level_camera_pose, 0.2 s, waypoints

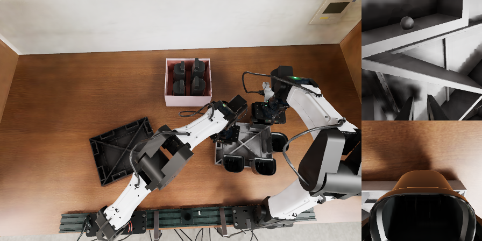R 308 710 286, 0 100 -2, 100 0 -9, 76. L 187 775 217, 34 93 -16, 90 -37 -24, 12. Camera 794, -1 93 37, 100 1 0
R577678322500600498600500491076 L547694304534593484590463476012

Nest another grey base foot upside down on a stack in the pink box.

R578668325501600507600500490069 L543700302528594481592468477012
